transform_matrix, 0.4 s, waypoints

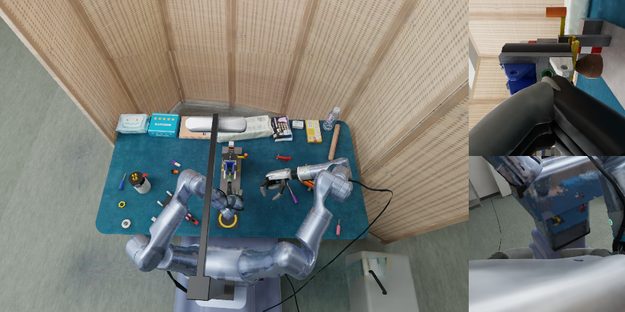R 272 -180 272, -87 35 -34, 43 88 -20, 31, tips -10 101 120, -23 124 146, -29 85 92, -45 83 82, -60 78 70. L 393 -1 136, 97 25 0, 0 0 -100, 15, tips -3 95 110, 16 110 141, 19 65 66, 34 65 59, 50 71 53. Camera -83 -48 1322, 46 2 -89, 5 -100 0
right matrix: -0.235 0.428 -0.873 0.272 0.319 0.882 0.347 -0.180 0.918 -0.197 -0.344 0.272; gripper: 0.031; thumb: -0.010 0.101 0.120; index: -0.023 0.124 0.146; middle: -0.029 0.085 0.092; ring: -0.045 0.083 0.082; little: -0.060 0.078 0.070
left matrix: 0.252 -0.002 0.968 0.393 -0.968 -0.002 0.252 -0.001 0.001 -1.000 -0.003 0.136; gripper: 0.015; thumb: -0.003 0.095 0.110; index: 0.016 0.110 0.141; middle: 0.019 0.065 0.066; ring: 0.034 0.065 0.059; little: 0.050 0.071 0.053

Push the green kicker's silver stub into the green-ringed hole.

right matrix: -0.233 0.429 -0.873 0.272 0.319 0.882 0.348 -0.180 0.919 -0.197 -0.342 0.272; gripper: 0.038; thumb: -0.010 0.101 0.119; index: -0.023 0.123 0.145
left matrix: 0.261 0.007 0.965 0.397 -0.965 0.006 0.261 0.001 -0.004 -1.000 0.009 0.135; gripper: 0.000; index: 0.016 0.109 0.141
